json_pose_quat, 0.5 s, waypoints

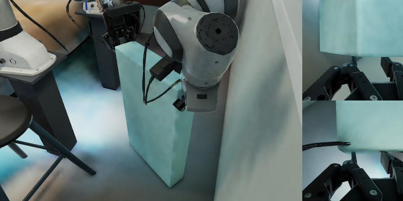R -379 128 567, -34 21 -92, 53 85 -1, 43. L -685 319 570, 11 -49 -87, -49 -78 38, 44. Camera -727 825 1011, 23 -70 -67, -95 -32 1
{"right": {"position": [-0.379, 0.128, 0.567], "rotation": [0.196, -0.273, -0.940, -0.054], "gripper": 0.043}, "left": {"position": [-0.685, 0.319, 0.570], "rotation": [0.232, 0.937, -0.234, 0.116], "gripper": 0.044}}

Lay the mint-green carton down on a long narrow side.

{"right": {"position": [-0.361, 0.125, 0.567], "rotation": [0.215, -0.273, -0.936, -0.053], "gripper": 0.044}, "left": {"position": [-0.654, 0.308, 0.580], "rotation": [0.234, 0.936, -0.231, 0.127]}}
